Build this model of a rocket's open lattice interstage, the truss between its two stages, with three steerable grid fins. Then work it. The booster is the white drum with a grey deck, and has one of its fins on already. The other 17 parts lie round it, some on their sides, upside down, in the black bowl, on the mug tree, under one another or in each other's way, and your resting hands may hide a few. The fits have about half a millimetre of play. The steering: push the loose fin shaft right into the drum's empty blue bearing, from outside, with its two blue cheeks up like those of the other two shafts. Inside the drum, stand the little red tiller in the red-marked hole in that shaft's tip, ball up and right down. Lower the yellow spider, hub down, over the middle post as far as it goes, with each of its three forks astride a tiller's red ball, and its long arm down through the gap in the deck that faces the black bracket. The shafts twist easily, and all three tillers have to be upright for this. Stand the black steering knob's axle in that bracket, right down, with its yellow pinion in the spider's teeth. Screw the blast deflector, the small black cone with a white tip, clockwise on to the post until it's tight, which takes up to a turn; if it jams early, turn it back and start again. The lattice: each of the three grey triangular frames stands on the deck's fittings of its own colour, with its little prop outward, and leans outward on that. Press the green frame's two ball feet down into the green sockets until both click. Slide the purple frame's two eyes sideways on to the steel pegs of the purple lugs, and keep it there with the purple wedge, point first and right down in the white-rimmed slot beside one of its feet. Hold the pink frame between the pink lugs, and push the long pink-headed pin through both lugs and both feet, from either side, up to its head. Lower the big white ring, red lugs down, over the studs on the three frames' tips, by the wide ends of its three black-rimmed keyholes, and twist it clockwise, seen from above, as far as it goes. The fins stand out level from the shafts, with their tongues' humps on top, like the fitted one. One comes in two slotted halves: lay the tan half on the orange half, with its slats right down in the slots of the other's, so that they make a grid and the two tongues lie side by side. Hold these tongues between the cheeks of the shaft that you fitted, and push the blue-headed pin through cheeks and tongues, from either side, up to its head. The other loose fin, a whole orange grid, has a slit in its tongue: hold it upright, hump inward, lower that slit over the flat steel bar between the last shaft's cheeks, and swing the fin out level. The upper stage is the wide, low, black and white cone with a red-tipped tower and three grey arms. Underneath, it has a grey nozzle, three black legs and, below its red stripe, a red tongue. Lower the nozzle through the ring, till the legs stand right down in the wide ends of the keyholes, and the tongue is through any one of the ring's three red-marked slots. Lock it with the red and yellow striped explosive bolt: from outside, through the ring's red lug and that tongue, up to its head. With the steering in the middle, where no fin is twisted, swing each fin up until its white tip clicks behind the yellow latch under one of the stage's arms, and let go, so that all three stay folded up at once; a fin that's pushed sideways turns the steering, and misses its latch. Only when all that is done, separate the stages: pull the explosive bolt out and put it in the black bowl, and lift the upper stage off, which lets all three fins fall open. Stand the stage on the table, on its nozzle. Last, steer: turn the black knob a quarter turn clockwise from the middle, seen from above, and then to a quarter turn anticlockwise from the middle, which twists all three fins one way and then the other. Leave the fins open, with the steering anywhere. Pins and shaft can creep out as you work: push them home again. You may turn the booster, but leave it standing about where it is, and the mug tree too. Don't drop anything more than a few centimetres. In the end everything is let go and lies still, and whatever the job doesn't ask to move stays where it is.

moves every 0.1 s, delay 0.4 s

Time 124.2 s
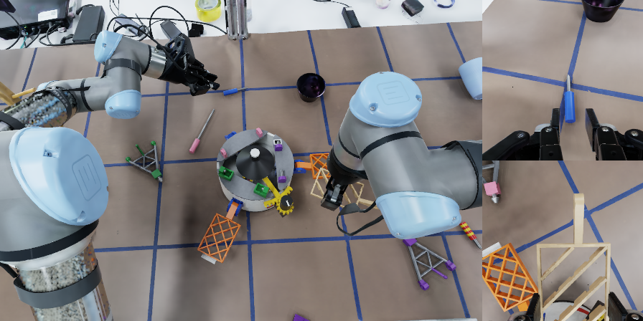C565 R547657316500600500455500411065 L477683406571567520527500404028

R583522580500535500490 L503506500
R582527579500535500490 L501503500
R581531578500535500490 L501502500
R579537576499534500490 L500502500
R578541574499533500490
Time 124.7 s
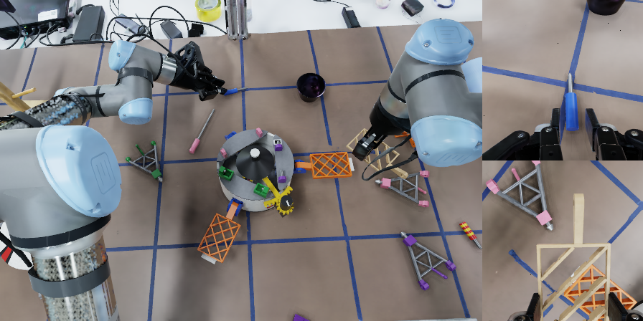C565 R571660341500600500425500434065 L481690408572567520527500404028

R571544567500529500490
R564547561500525500490
R552547550500520500490
R543547541500515500490
R530545529500510500490
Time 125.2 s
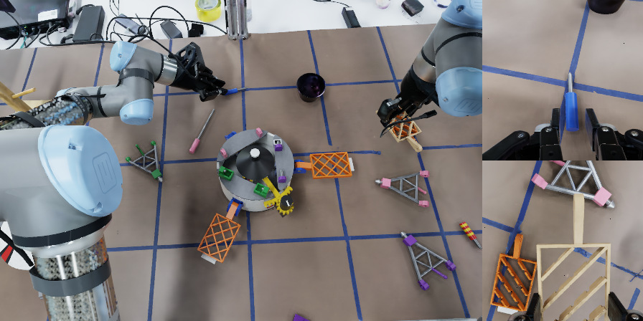C565 R594669365500600500407500464065 L482690408572567520527500404028

R521544520500506500490
R513540512500503500490
R508536506
R504526503
R502518501
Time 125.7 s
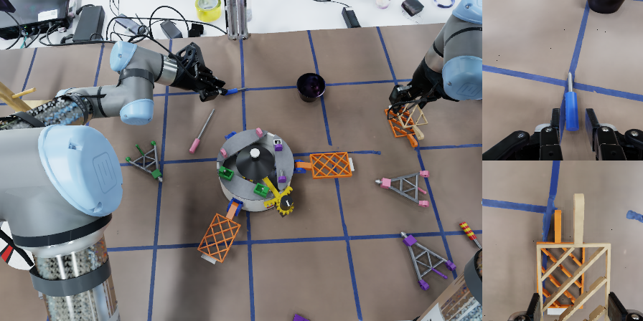C565 R608681379501600500402501482065 L482691408572567520527499404028

R501511499
R501507499
R501505499
R501503499
R501502499
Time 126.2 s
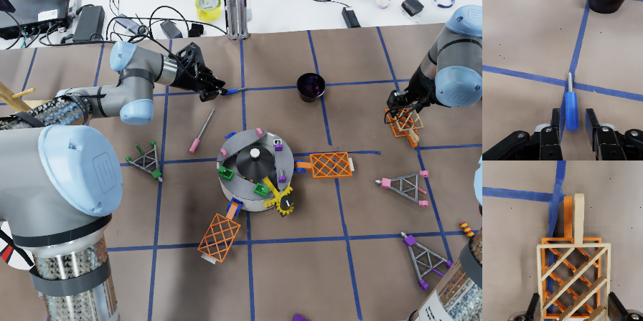C565 R611691382501600500401501485065 L482691408572567520527500404028

hold
hold
hold
hold
R499502500
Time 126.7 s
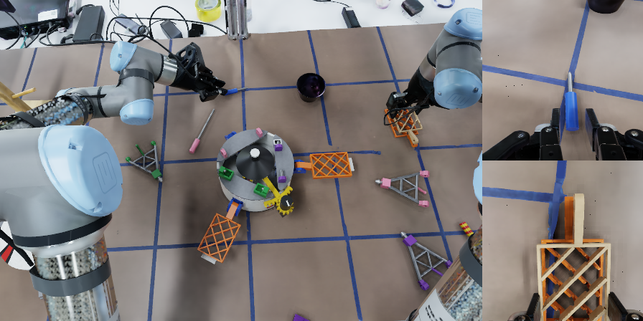C565 R611693382501600500401501485065 L482691408572567520527499404028

R499504500500501501490
R499506500
R499507500
R500507500
R500506500
R500506500
R500506500
R500505500
R500504500
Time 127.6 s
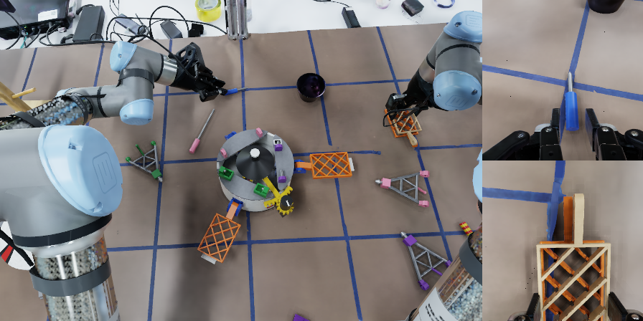C565 R611695382500600500401500486065 L482691408572567520527499404028

R500503500
hold
hold
hold
hold
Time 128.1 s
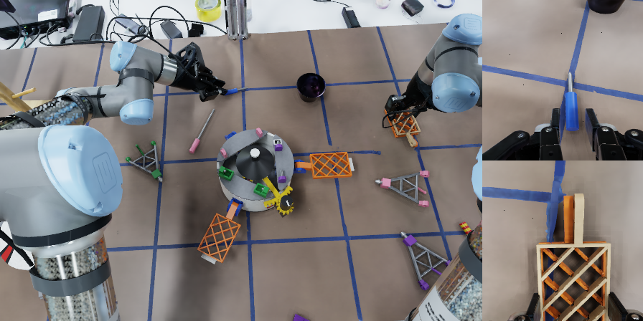C565 R611696381500600500401500486065 L482690408572567520527500404028

hold
R500500500
R500501500
R500503500
R500504500
R500505500
R500505500
R500503500
R500502500
hold
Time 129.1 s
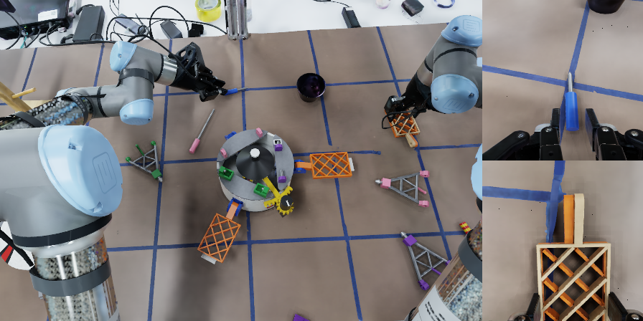C565 R611697382500600500401500486065 L482690408572567520527499404028

hold
R500501500500499500514
R500501500500499500509
R500501500500499500509
R500501500499500500509
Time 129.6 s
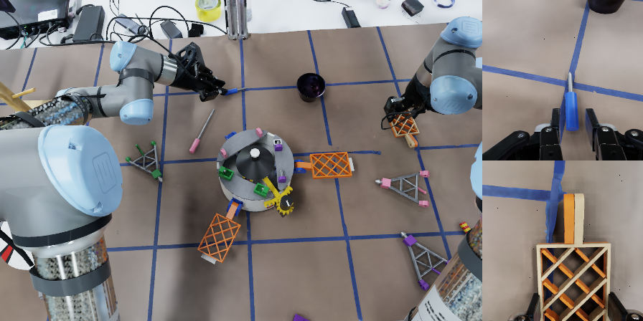C565 R611698382500600500401500486065 L482690408572567520527500404028

R500501500499500500507
hold
hold
hold
hold
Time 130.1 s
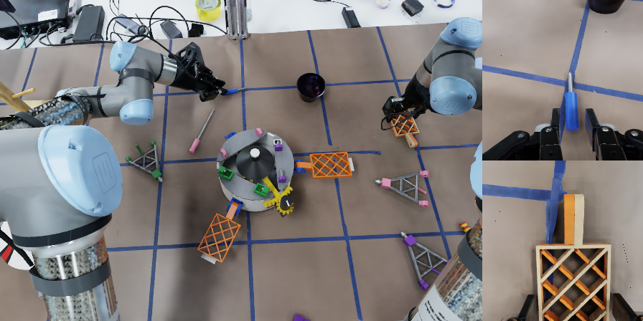C565 R611698381500600500401500485075 L482690408572567520527500404028

hold
hold
hold
R499501500
R500503500501500500500
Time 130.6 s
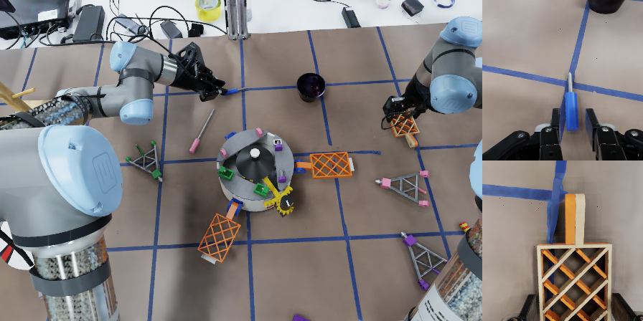C565 R611698382500600499401500486075 L482690408572567520527500404028

R500503500501500500460
R500503499501500500460
R500502499501500500460
hold
R500501499500500500460
R500501499500500500460
R500501499500500500460
hold
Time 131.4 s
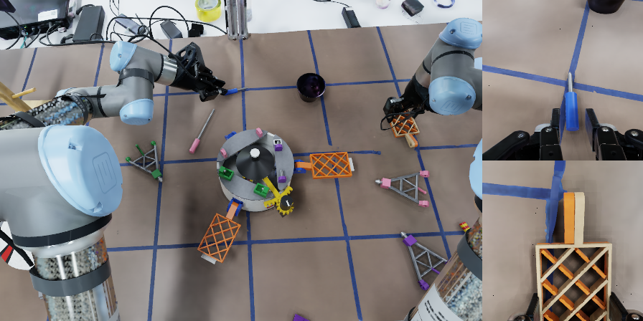C565 R611699382500600500401500486066 L482690408572567520527500404028

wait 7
L503503500
L505506500
L508510501
L510514501
L509514502
L508513502
L505509501
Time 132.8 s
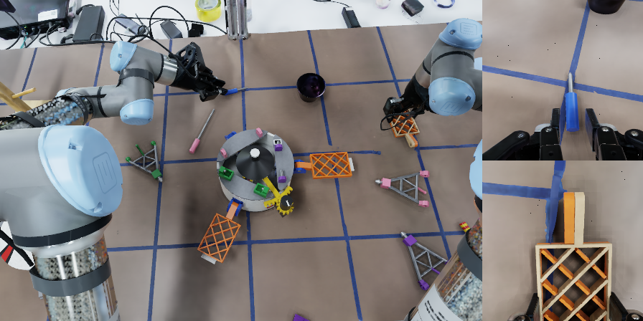C565 R611699382500600500401500486066 L482691408572567520527500404028

L503506501
L502504501500500500472
L501503501500500500472
L501502500500500500472
hold
